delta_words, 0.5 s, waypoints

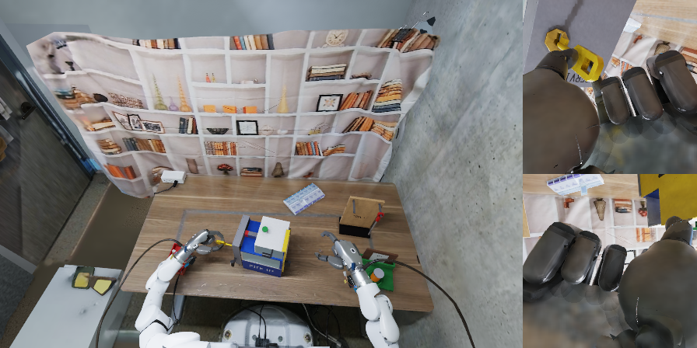R 231 1032 484, -55 68 48, -38 31 -87, 67, tips -65 -118 239, -63 -199 240, -21 -135 138, -1 -137 134, 13 -143 127. L -192 1179 571, 92 38 -5, 10 -11 99, 7, tips -58 157 213, -58 173 213, -33 154 123, -15 157 118, 1 164 112. Camera 1343, -1 77 64, 100 1 0

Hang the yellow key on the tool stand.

R left 2 up 14 away 49 tipaway 26 cw 22 tipright 12 close 24t505489500i506513500 L right 4 up 92 away 39 tipnear 5 tipleft 9 close 7t500500500
